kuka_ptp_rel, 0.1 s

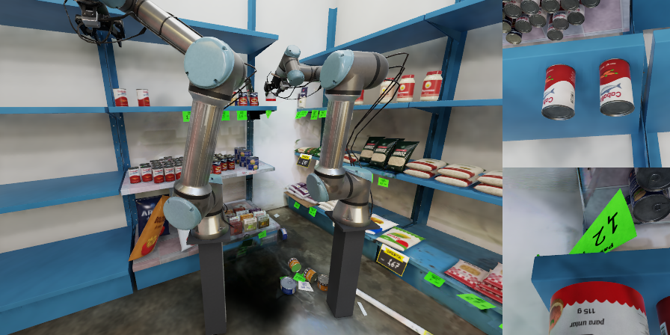R joints 99 -96 89 -135 -87 -3, 586 -70 890, 78 18 -60, -22 97 0, 65. L joints 160 -105 70 -94 -137 43, 199 656 1051, 84 14 -53, -17 99 0, 66. Camera -771 231 794, 96 -12 -26, -13 -99 -1

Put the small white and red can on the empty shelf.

R: PTP_REL {A1 -0.26, A2 0.65, A3 -0.57, A4 -0.03, A5 0.71, A6 -0.58}
R: GRIP(34.4)
L: GRIP(66.4)
